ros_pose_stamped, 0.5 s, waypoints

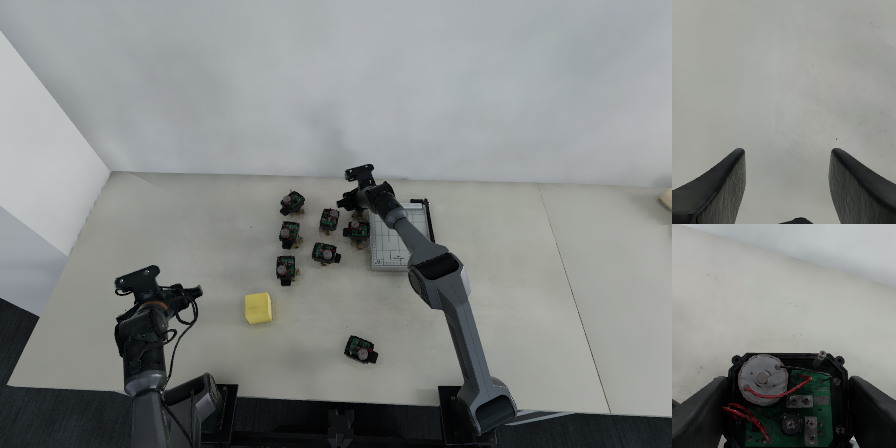R 579 -43 45, 58 19 -79, 31 -95 0, 64. L 197 386 171, 58 28 -76, 44 -90 -1, 46. Camera -94 -2 937, 54 2 -84, 4 -100 0
right_pose: {position: {x: 0.5790, y: -0.0428, z: 0.0454}, orientation: {x: -0.935, y: -0.149, z: -0.317, w: 0.053}}
right_gripper: {position: 0.0644}
left_pose: {position: {x: 0.1972, y: 0.3864, z: 0.1710}, orientation: {x: -0.916, y: -0.210, z: -0.334, w: 0.079}}
left_gripper: {position: 0.0455}

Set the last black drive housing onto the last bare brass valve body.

right_pose: {position: {x: 0.5783, y: -0.0425, z: 0.0412}, orientation: {x: -0.935, y: -0.148, z: -0.317, w: 0.053}}
right_gripper: {position: 0.0505}
left_pose: {position: {x: 0.1972, y: 0.3864, z: 0.1709}, orientation: {x: -0.916, y: -0.210, z: -0.333, w: 0.079}}
left_gripper: {position: 0.0454}
